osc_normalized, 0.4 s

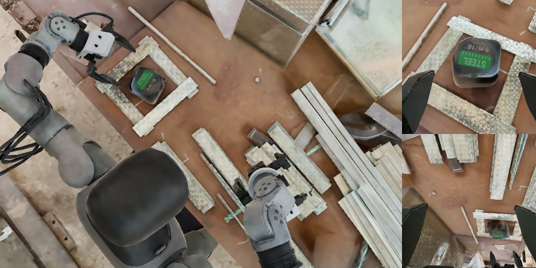R 242 -71 190, 22 30 -93, -97 14 -18, 81. L 174 304 90, 37 -72 -59, -88 -47 2, 81. Camera 103 -61 1090, 11 13 -99, 77 -64 0

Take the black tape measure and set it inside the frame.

[0.000, 0.000, 0.000, 0.000, 0.000, 0.000, -1.00, -0.012, 0.004, -0.005, 0.000, 0.004, -0.001, -1.00]
